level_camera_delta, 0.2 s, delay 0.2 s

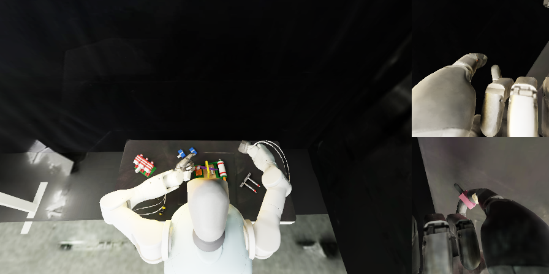R 308 1324 729, 27 88 38, 74 6 -67, 8, tips -32 -88 197, -29 -99 196, -18 -76 102, 2 -77 94, 20 -85 82. L -59 1141 600, 74 -27 62, 7 94 33, 16, tips -43 87 193, -42 110 193, -20 77 100, 0 79 94, 18 86 83. Camera 1366, 1 84 54, 100 -1 0

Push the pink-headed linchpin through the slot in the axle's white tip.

R523452523501570526492i500500500r500500500 L500500500500500500502t500501500i500499500m500500500r500500500
